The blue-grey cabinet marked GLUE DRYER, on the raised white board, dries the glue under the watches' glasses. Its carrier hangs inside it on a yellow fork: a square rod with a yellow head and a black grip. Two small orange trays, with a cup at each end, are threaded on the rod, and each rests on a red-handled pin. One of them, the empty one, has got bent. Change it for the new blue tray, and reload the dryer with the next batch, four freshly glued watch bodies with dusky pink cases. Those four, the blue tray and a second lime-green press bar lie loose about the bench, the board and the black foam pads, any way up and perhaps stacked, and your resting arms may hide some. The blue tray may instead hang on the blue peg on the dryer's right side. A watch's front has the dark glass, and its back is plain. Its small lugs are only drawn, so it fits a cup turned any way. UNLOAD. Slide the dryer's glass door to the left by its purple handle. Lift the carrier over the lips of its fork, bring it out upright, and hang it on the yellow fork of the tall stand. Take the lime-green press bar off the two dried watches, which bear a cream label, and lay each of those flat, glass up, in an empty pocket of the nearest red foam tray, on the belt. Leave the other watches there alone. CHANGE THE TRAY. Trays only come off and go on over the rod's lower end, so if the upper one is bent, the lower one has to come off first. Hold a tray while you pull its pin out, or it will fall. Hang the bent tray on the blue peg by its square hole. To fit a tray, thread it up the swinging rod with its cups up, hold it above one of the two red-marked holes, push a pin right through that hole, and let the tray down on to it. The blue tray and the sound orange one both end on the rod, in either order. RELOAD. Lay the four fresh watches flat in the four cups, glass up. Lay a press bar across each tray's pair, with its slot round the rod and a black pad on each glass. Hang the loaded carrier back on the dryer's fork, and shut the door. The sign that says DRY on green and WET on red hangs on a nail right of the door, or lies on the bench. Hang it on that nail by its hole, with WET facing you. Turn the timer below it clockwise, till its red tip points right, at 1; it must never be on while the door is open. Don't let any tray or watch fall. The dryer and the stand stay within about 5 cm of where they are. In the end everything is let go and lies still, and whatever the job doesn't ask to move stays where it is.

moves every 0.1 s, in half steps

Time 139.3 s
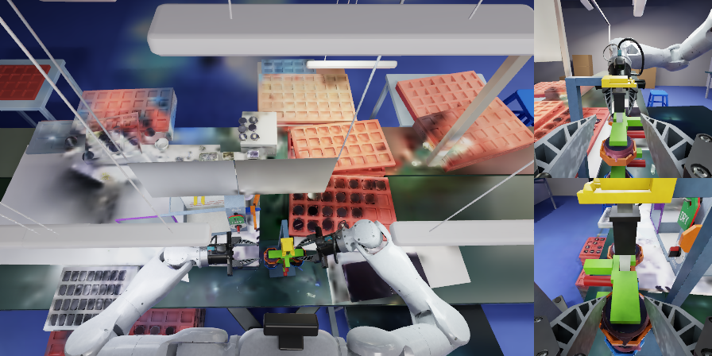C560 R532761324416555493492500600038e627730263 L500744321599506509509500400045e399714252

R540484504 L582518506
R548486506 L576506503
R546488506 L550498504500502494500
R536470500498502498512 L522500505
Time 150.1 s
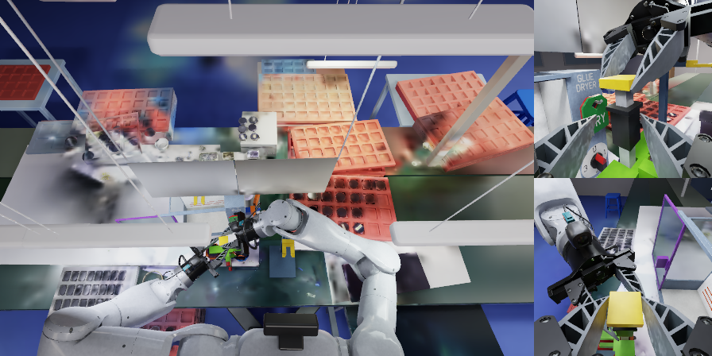C560 R467741328419557489487501599030e589725307 L471751332569501573572505431045e398685255

L500494498504434492500
L500494498504430492500e487582469
L500492498506428490500e491618470
L502490498509430488500e503650468
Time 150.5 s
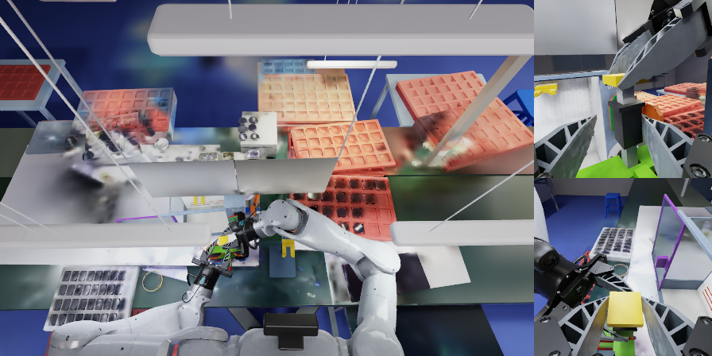C560 R467741328419557489487501599030e589725307 L469751333528496596596506472045e398701250

L504492498507434488500
L502500496503440488500
L504500496505444488500
L504500498502468490460e558608453
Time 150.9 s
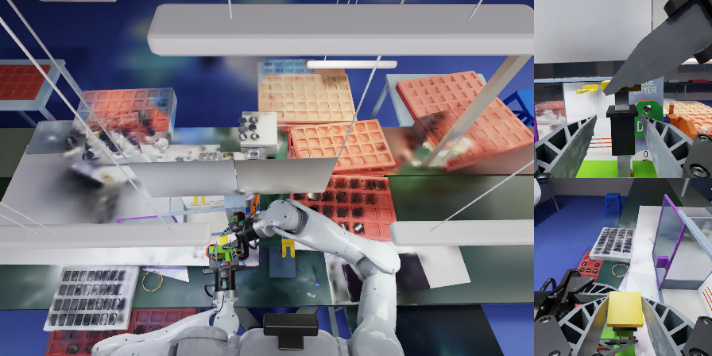C560 R467741328419557489487501599030e589725307 L469750333487491599599501513037e406732244

L506502500500492494460e528540459
L494504498500498500471
L498504498500500500481
L498502500498500500481
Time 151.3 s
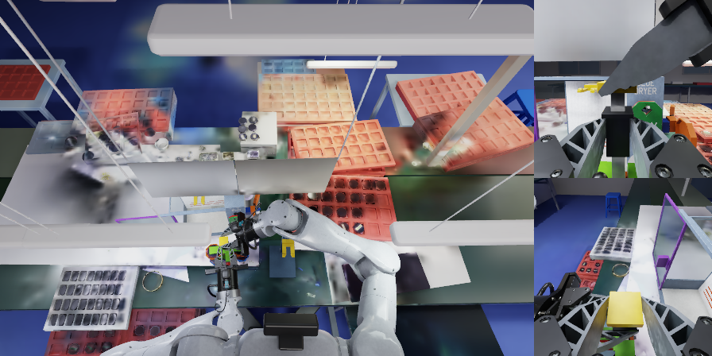C560 R467741328419557488486501599030e589725307 L470750333485491598599500515020e409736240

L498502500498500500481
hold
hold
hold
R500498500500500500521
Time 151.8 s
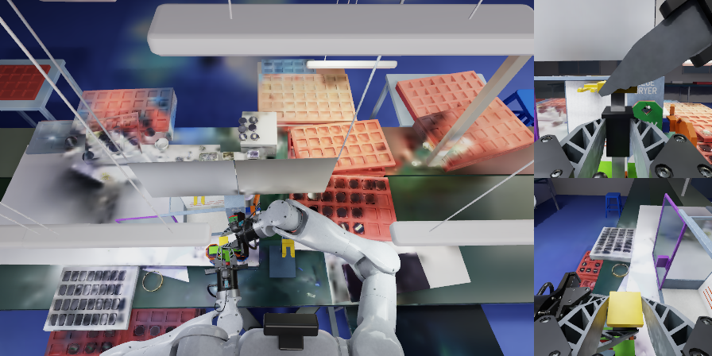C560 R467741328419557488486501599031e589725307 L469750333485492599599500515020e409736239

R500498500500500500521
R532480503502500500517
R564466503 L502490502e509510476
R587460480518492509500e596464468 L502490502e511512470
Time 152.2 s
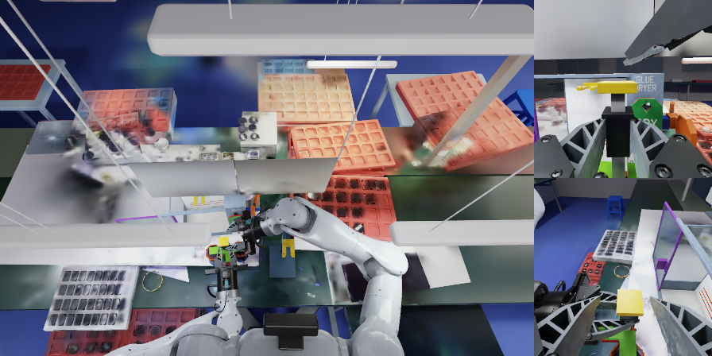C560 R473734326417554488484497599050e596723304 L469751333485492599599501515020e409737238

R594468448533482520500e617472441 L498496500
R601482428539480520500 L500496500
R602484424539480522500 L500496500
R590492424545480526500 L465502522502502500490e487476485
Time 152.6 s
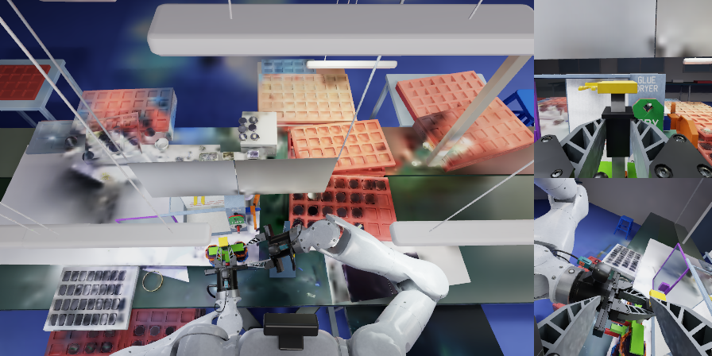C560 R491726311409540487471462588050e618719288 L468751334486492599599499514020e409735237

R579500428551484530500 L430508543502504500490e466442498
R553518438555488534500 L408510550502502504490
R528534451556492539500 L416508548502506506490
R508548456552494538500 L428506545502506506490
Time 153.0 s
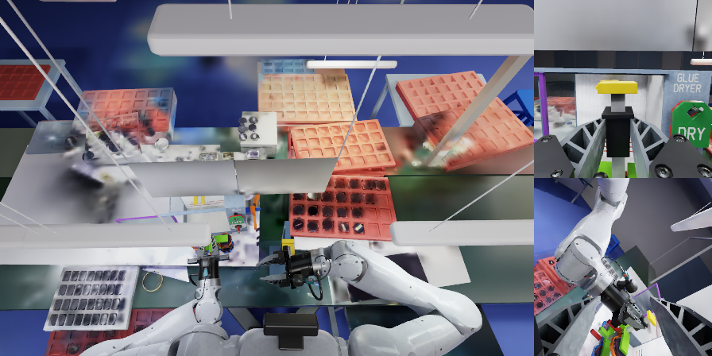C560 R499726301402519491479424561050e630718269 L454753342488492599599498512020e402723240

R498556460551496534500 L436506541502504504490
R485578477541504520500 L462502546
R476598497532514509500 L481498555
R467602511520522499500 L491492558
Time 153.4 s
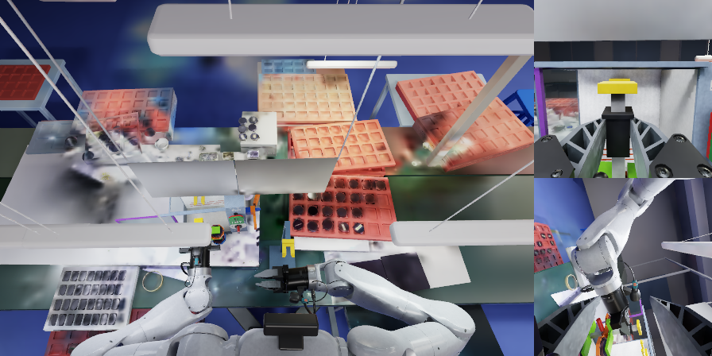C560 R496742298400505501495404526050e628726263 L446755353490492599600500510020e400720243

R465604518510526490500e476546503 L489494556
R463602520510528490500e472548507 L490494550e516540497
R463606520513528489500 L490494544e516538497
R469584513508520490500 L490494534
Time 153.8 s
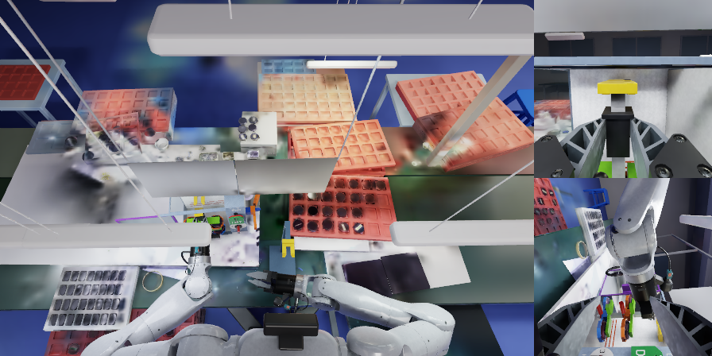C560 R489762303403511522492402517050e623736263 L445754362490492599600500510020e403727244

R476560505504514494500 L493496528
R488534501500508498500 L493496520
R496516496 L493498512
R500508498 L496500506
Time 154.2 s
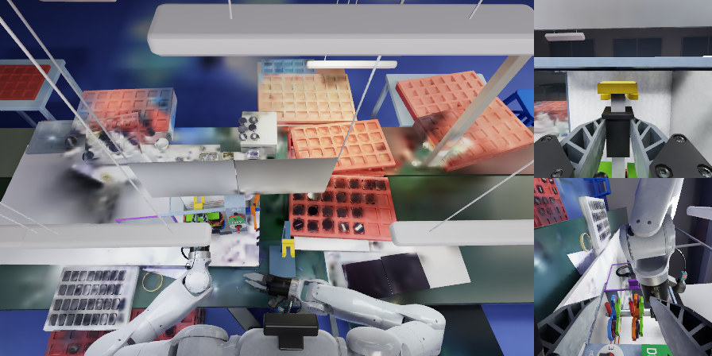C560 R486767304404512526492402516050e620740263 L444754365490491599599500510020e404729245

R502508498 L498500504
R502508498
R502508498
R500506498
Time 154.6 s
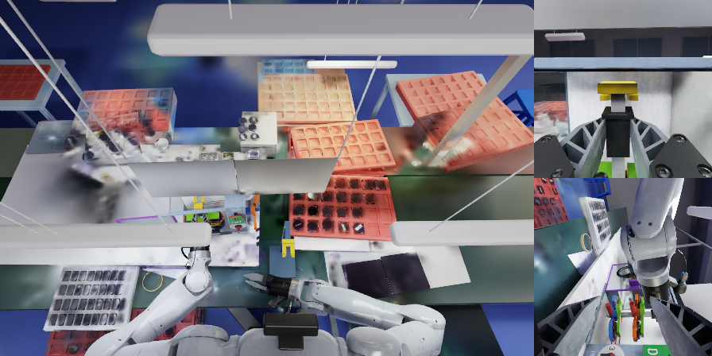C560 R486767304404512526492402516050e620740263 L445754365490491599599500510020e404729245

R500504500
L496500500
hold
hold
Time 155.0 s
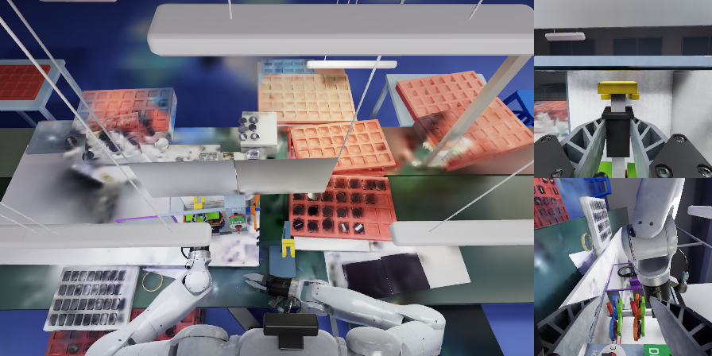C560 R487768304404512526492402516050e620741263 L444754365490491599599500510020e404730245

hold
hold
R498492538506514500532 L500498510
R497484576510528502532 L501496520498500502490
R492476590512532505519 L499494526
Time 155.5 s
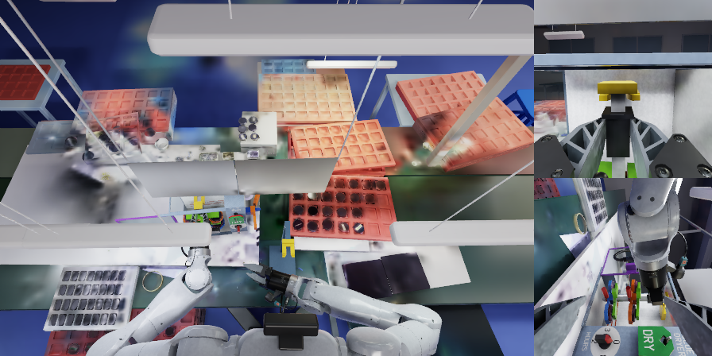C560 R486767314409511540494401513080e617743264 L444754368490492599599501510020e405731246

R492476590512532505500 L499494528
R490474588510532504500 L497498530
R490474588510534504500 L499498530
R490472588512532505500 L499498528
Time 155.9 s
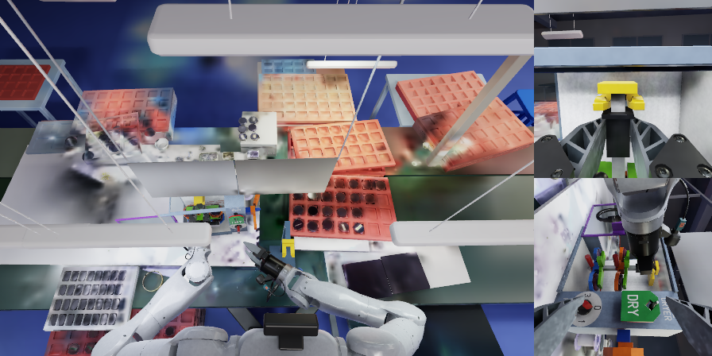C560 R486763333422505562498400506082e609749267 L443754374490492599599501510020e407734248

R490474588512532505500e448526536 L499498526
R491476574510528504500e454518534 L499498514
R488480553508518502500 L500498504
R493488528504508502500 L502506502
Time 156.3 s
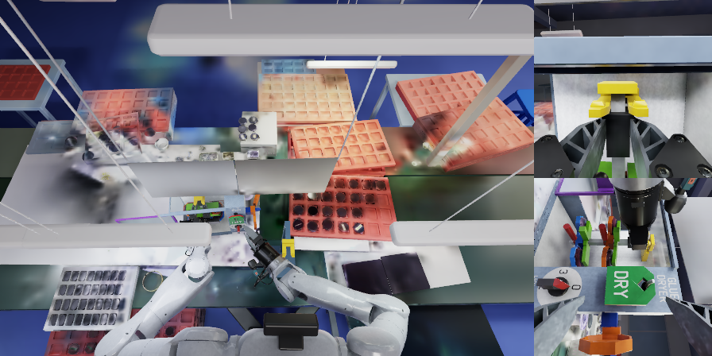C560 R484760346434500575500400501082e601753272 L443754376490492599599501510020e408735249

R496492510 L502512502
R500494504 L502510500
R502496504 L502506500
R502496504
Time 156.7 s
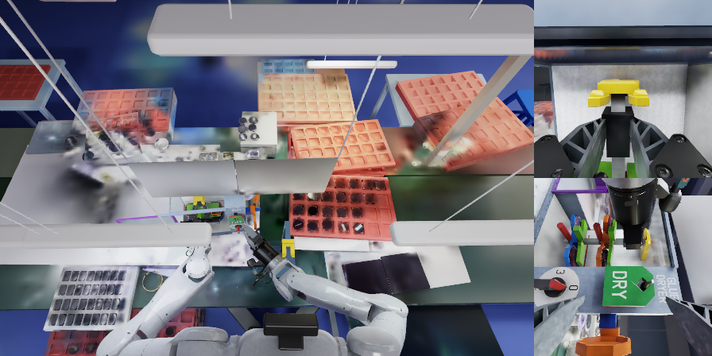C560 R484759347434500575501400500082e600754272 L443755376490492599599501510020e408736249

R502496504
hold
hold
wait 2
R485498513500502498500 L500500500500500500527
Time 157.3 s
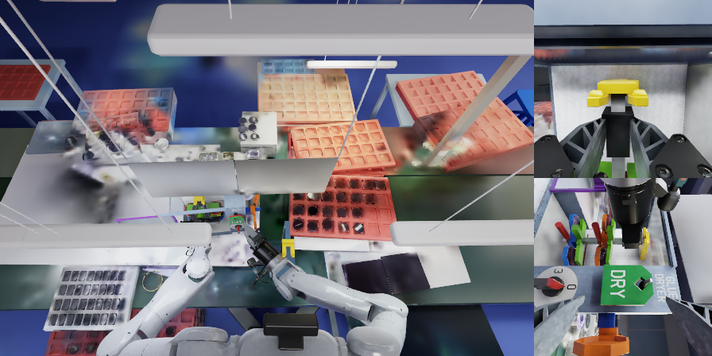C560 R484759348434500575501400500082e600754273 L443755376490491599599501510022e408736249

R469498527 L500500498500500500527
R465494526 L500504498498500500521
R469494525500502498500 L500506498
R475496521 L501506468
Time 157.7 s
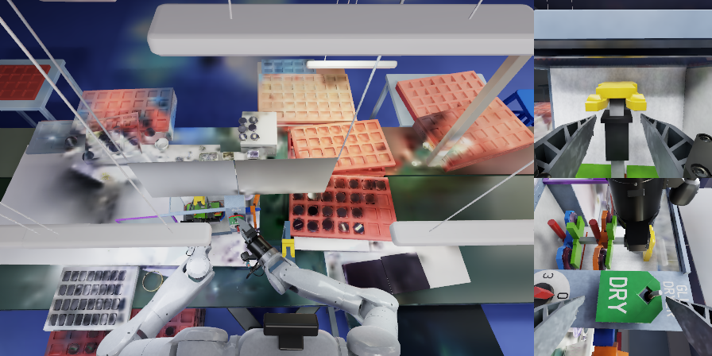C560 R478759353435501576499400501082e594755277 L444754375490491599599500510045e408735249

R479494515 L505504438
R488498509 L509508430
R492498506 L509508434
R496500504500498500460 L507506442
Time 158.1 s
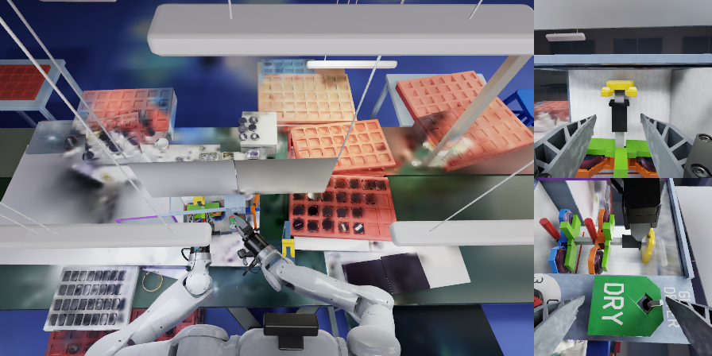C560 R476758355435501576499400500075e591755279 L445754362490491599599500510045e403727244

R498500502500498500460 L504506446
R500500502500500500460 L482512445486500499490e472424491
R500502500500502500460 L463518442474500497490e459364524
R500502500500502500460 L447522438468502499495
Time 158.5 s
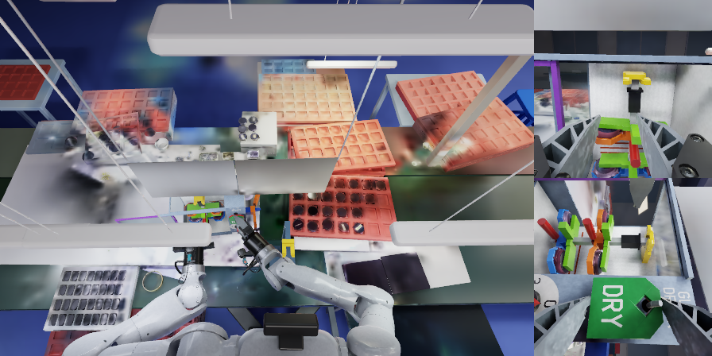C560 R476758355435501576499400500067e591755279 L440756353488500599599498512037e398713244

R500502498500500500460 L441532437462506500500
L434548445456508502500e546300630
L420556450456506506500e547368558
L433538473474502505500
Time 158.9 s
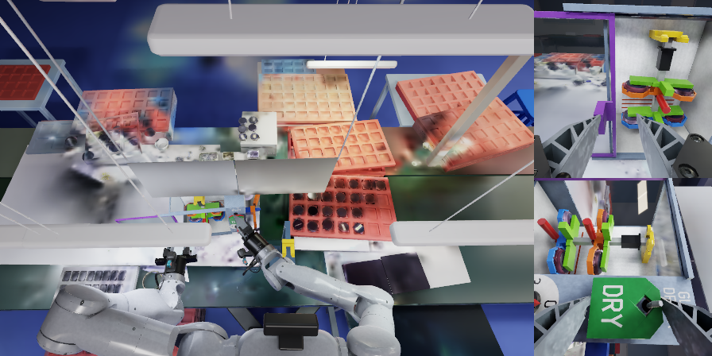C560 R476758355435500576499400500067e591755279 L425766341491530595599498510037e403674266

L452526492486500503500
L478514497492500502500
L490502500e495500482
Le493504482
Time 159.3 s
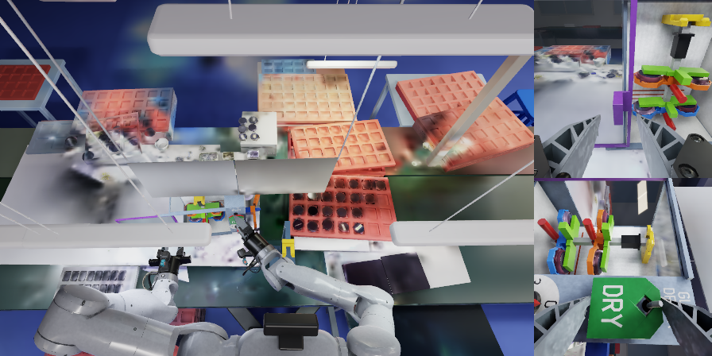C560 R476758355435500576499400500067e591755279 L421769340491535593600500510037e404671266

hold
hold
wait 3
R500496496 L497510514
R500490492 L495518528
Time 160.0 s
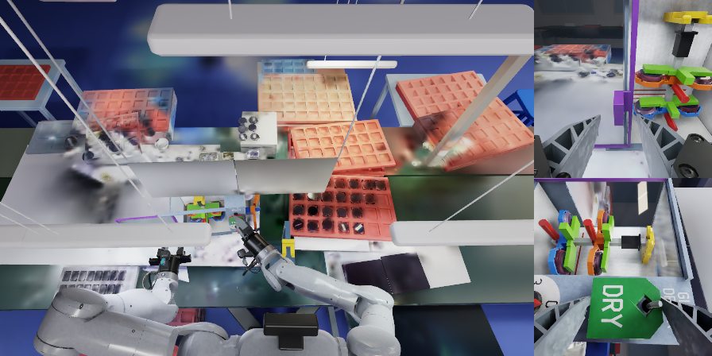C560 R476758355435501576499400500067e591755279 L420770342491535593600500510037e403674264

R503488488 L494514534e478544465
R501488484 L497512530e478542461
R501492478 L497502528
R501492472 L497500522
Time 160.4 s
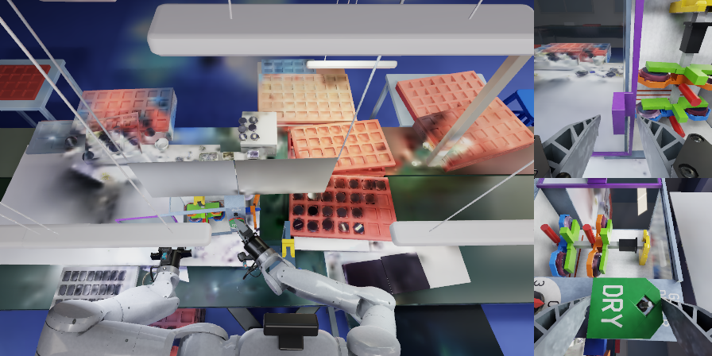C560 R477757351435501576499400500067e593755278 L420773347491535593600500510037e400680259

R501494472 L497500516
R501494474 L498500510e495516486
R503496478 L500500506502498498464e495514486
R501496480 L500496504502498498464
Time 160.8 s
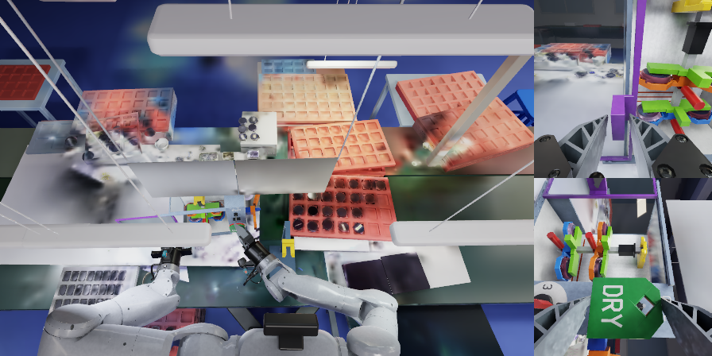C560 R477756346435501576499400500067e595755276 L420773348491535593599499510017e399683257

R501506476502486500490 L498498502502500500479
R501514470504474500490 L498496502502500500489
R516530467508464496490 L536496508500500500489
R518538457510452494490 L576496511500500500489
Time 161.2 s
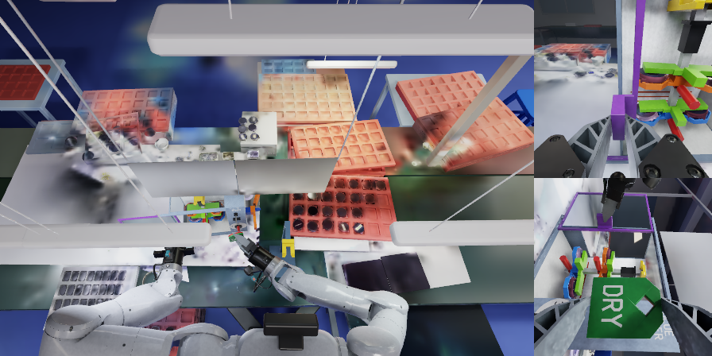C560 R477760337419498558500400496067e602751274 L424773349490535593599501510012e398687256

R538538448510446494490 L598496512e487588467
R553528438510442498490 L594496512
R565522435510442498490e555436515 L590496512
R569518433512442499490e541442520 L586496512
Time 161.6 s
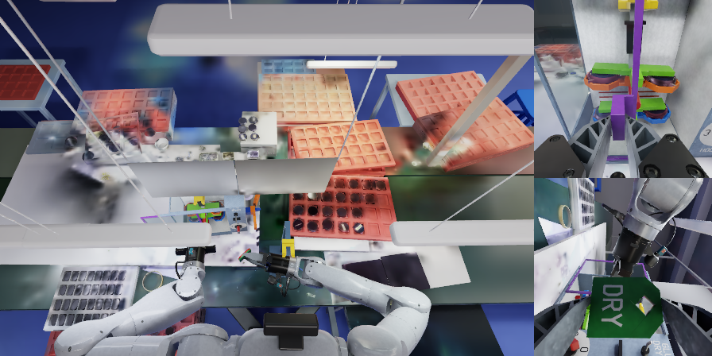C560 R486765320401494516504401490067e614741276 L443773351490535593600501510012e398707249

R569514431512440501490 L578496512
R569514431510440500490 L572496511e533612475
R552512450508454500490 L562496509e535596484
R535506470506468500490 L554496508
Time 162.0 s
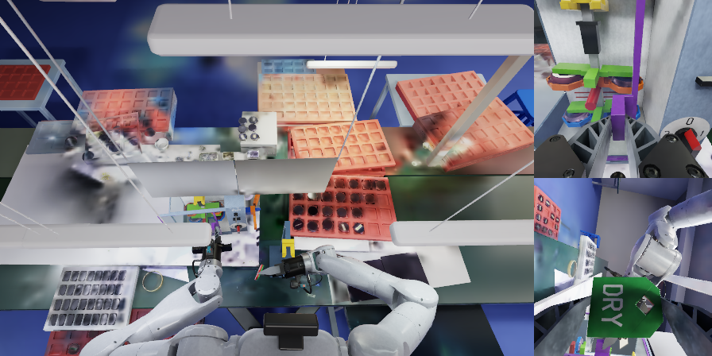C560 R498768307402494480509401486067e616735279 L455773352491535593600500510012e403726245

R515500485504484500490 L548496508
L542496508
R496496500 L532496507
R496496500 L526496505
